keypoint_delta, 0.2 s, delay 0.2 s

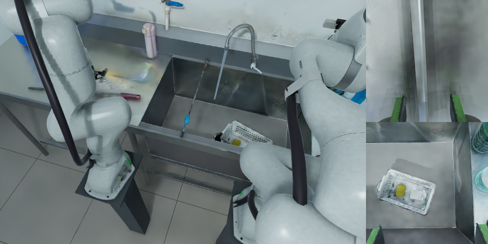R 448 571 617, 14 87 47, 96 -1 -26, 88. L -473 943 869, 1 100 0, -11 1 -99, 46. Camera 1313, 0 81 58, 100 0 0

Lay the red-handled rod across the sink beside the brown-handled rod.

L498503507503500538494500458
